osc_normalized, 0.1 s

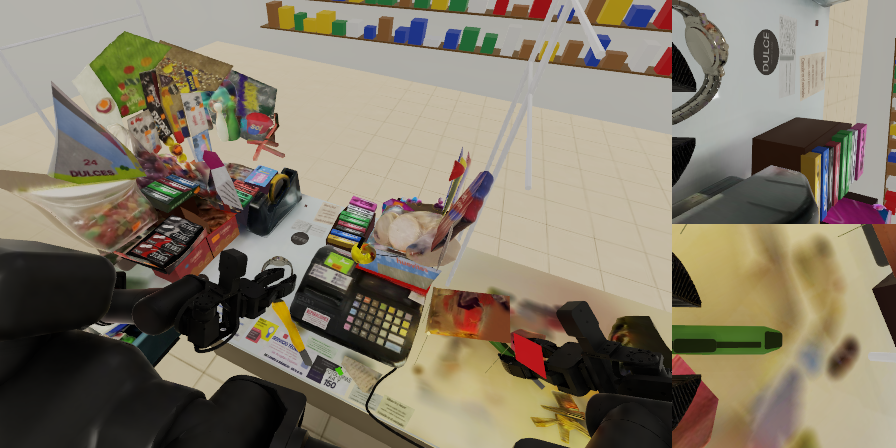R 342 -666 4, 43 45 -78, 72 -70 0, 47. L 401 -122 36, 84 -34 -43, -33 -94 9, 32. Camera -29 -353 691, 69 16 -70, 23 -97 0

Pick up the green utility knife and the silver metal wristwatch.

[0.000, 0.000, 0.000, 0.000, 0.000, 0.000, 0.92, 0.002, 0.001, 0.003, -0.002, -0.014, 0.002, 1.00]
